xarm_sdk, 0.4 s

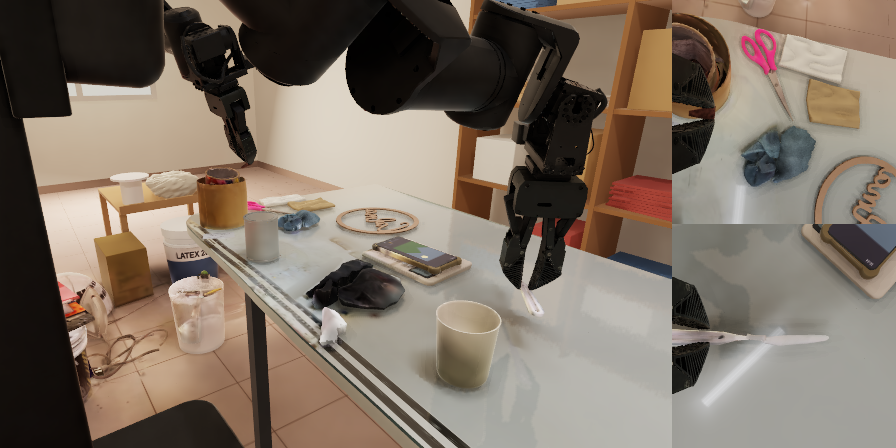R 373 -435 63, 10 9 -99, 70 -72 0, 13. L 252 178 158, 33 16 -93, 8 -99 -15, 11. Camera -172 -722 340, 57 76 -32, 80 -60 1
right.set_servo_cartesian([373.1, -435.3, 63.4, 180.0, -7.9, 44.1])
right.set_gripper_position(116)
left.set_servo_cartesian([251.8, 178.4, 158.4, -171.0, -19.8, 1.3])
left.set_gripper_position(102)

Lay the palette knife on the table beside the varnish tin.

right.set_servo_cartesian([372.1, -435.9, 63.2, 179.9, -7.7, 44.2])
right.set_gripper_position(0)
left.set_servo_cartesian([218.1, 226.4, 178.4, -166.9, -24.9, -2.7])
left.set_gripper_position(0)
